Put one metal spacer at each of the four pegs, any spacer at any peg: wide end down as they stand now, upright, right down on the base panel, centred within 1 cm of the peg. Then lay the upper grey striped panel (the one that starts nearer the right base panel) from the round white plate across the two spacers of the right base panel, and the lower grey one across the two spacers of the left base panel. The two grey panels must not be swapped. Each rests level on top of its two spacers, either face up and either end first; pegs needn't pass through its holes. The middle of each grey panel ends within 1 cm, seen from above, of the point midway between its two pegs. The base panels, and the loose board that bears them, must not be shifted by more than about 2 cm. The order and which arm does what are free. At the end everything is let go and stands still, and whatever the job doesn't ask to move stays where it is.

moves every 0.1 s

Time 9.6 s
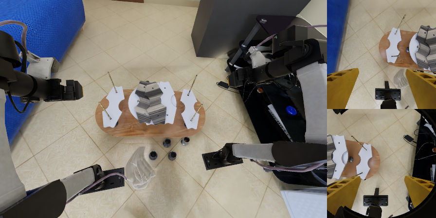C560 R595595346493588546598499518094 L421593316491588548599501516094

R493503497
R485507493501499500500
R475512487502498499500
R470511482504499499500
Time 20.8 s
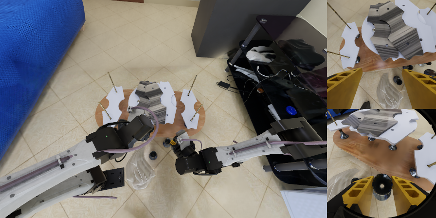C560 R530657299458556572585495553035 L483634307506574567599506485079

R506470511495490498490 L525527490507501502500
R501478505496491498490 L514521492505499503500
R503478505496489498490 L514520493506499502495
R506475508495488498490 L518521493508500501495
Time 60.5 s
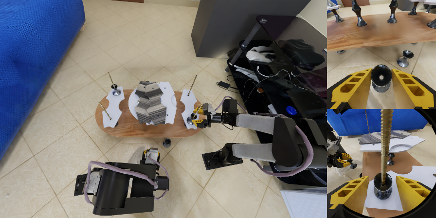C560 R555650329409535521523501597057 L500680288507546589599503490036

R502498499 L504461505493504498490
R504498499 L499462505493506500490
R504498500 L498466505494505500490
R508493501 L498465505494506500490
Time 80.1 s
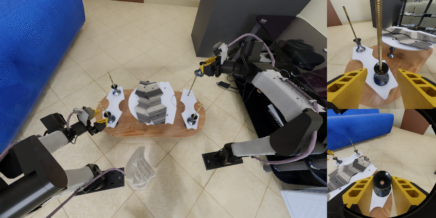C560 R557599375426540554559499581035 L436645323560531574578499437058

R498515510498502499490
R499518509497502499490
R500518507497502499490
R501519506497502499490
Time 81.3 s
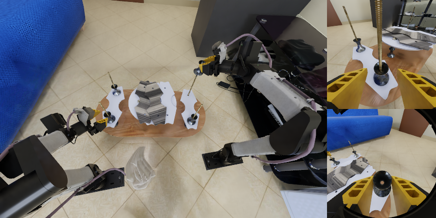C560 R557599377427538556560497580035 L436645323560531574578499437058

R500531503494501499490
R500530503494501499490
R500528503494501499490
R500527503494501499490
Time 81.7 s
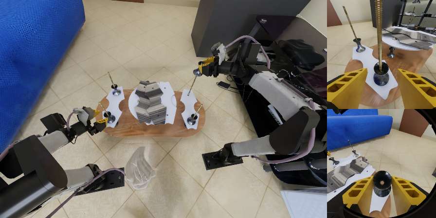C560 R557600377427538556560497580035 L436645323560531574578499437058

R500526503494501499490
R500526502494501499490
R500526502494501499490
R500525502494501499490
R501521502495501499490
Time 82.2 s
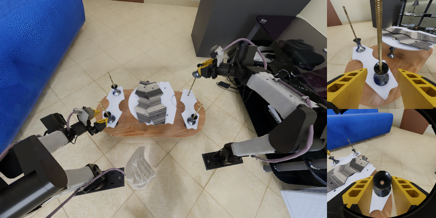C560 R557605377427540555560500580035 L436645323560531574578499437058

R501511502
R501504501
hold
hold
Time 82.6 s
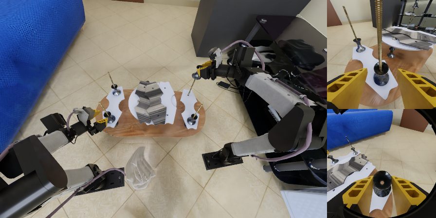C560 R557607378427541555561501580035 L436645323560531574578499437058

hold
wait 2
R500503500
R500507500
R500515499
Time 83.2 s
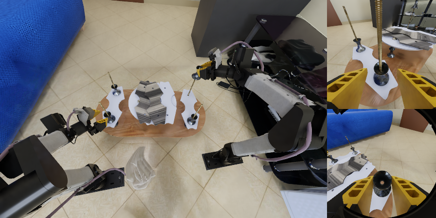C560 R557608378427541555561500580035 L436645323560531574578499437058

R501522499
R501528498500500500490
R501531499
R501533498499500501490
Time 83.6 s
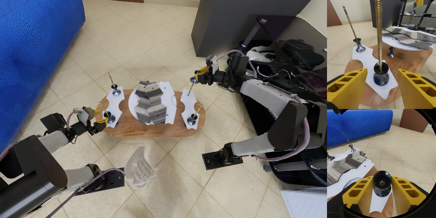C560 R557617378427540556561499579035 L436645323560531574578499437058

R501534499
R502536498
R502537498499500502490
R502537498
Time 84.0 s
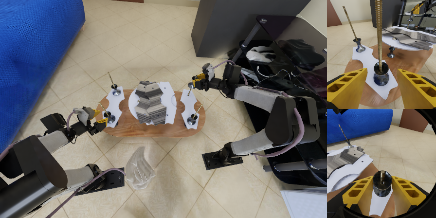C560 R557628378427538557561498579035 L436645323560531574578499437058

R502538497498500502490
R502537497498499502490
R502536497498499502490
R502533497498499502490
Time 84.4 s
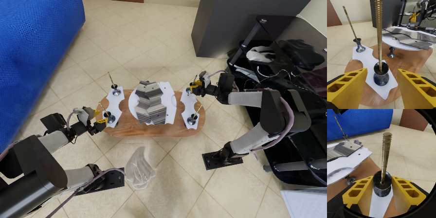C560 R557641377427537557561498579035 L436645323560531574578499437058

R501530497498499502490
R501524498
R501519499
R501513499
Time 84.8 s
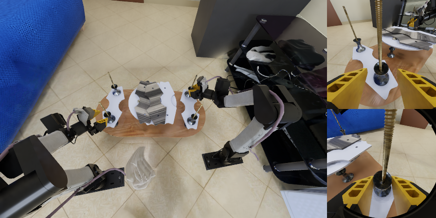C560 R557649377427538557561499579035 L436645323560531574578499437058

R501508499
R501504499
R502501499
hold
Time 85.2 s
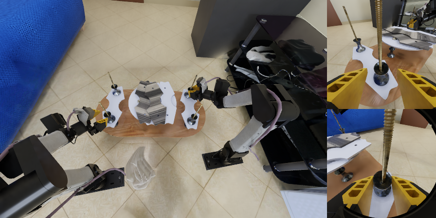C560 R557651377427538557561499579035 L436645323560531574578499437058

hold
R501500499500499502523
R501500499500499501523
R501501499499500501520
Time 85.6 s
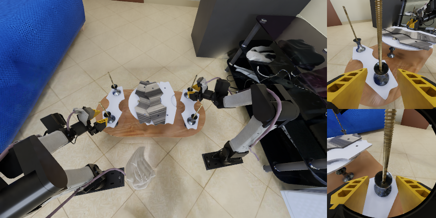C560 R557650377425536556560500580057 L436645323560531574578499437058

hold
hold
hold
R504498498
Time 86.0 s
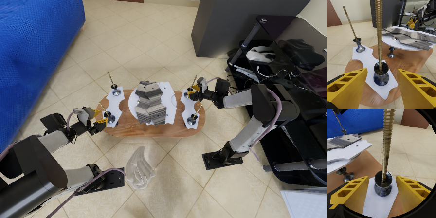C560 R557650377425536556560500580057 L436645323560531574578499437058

R507495496
R512488490498502499500
R514477487498503497500
R509466486497507495500
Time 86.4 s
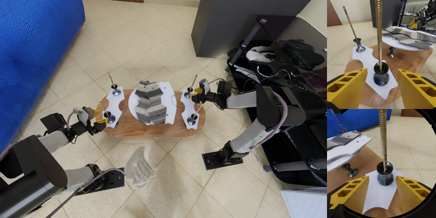C560 R561651372428543554563509577057 L436645323560531574578499437058

R503463487496510492500
R495468488492514490506
R487471489489515489506
R481470494489517488505
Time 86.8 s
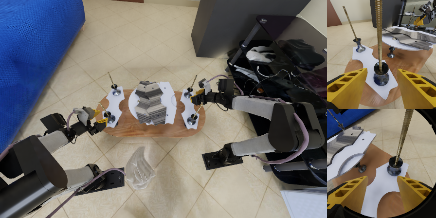C560 R558646362437560549570517569062 L436645323560531574578499437058

R478465500491518487500
R473465504493518488500
R470467505494519488500
R476472508497517491500
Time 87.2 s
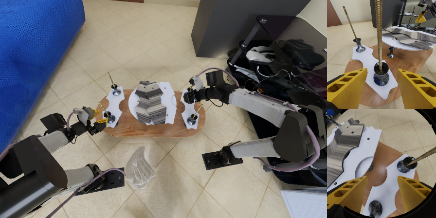C560 R547640358451575544579517559064 L436645323560531574578499437058

R474477508497516491505
R471484505495516491505
R463483503494515491500
R461481502496515492500
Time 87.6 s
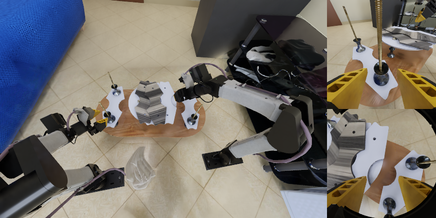C560 R536638355465586538586514548068 L436645323560531574578499437058

R460481503498515493500
R459483501498514493500
R470485503501512495500
R470486502501512496505
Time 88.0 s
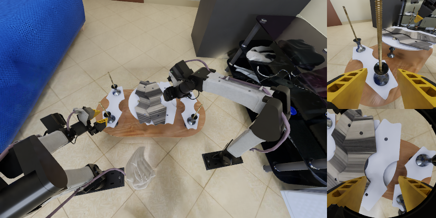C560 R524637352476591533592510539069 L436645323560531574578499437058

R467486498500512495505
R460487496500511495500
R469488499502509497500
R475489500503509498500
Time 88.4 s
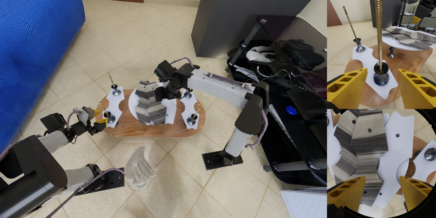C560 R514637349485595528595506531072 L436645323560531574578499437058

R478488500503508497500
R476489498503507497500
R477491498503505498500
R481491500504505499500
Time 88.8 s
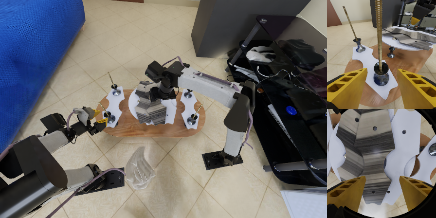C560 R508637347491596526597503525072 L436645323560531574578499437058

R485490501504504499500
R487490500505503499500
R487491500505503499500
R487492500504502499500
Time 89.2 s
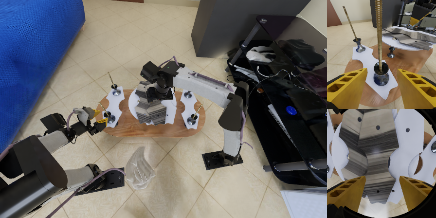C560 R505637346493596525598502521072 L436645323560531574578499437058

R487492500504502498500
R489492500504501499500
R491492501505501500500
R494491502505500500500
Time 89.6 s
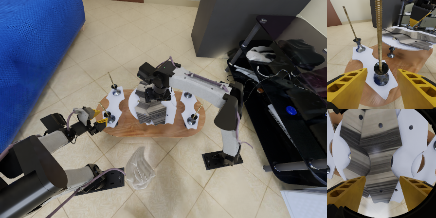C560 R504637345494597524598501519072 L436645323560531574578499437058

R495491503505500500500
R495491503506499500500
R495491503506499499500
R496492503505499499500
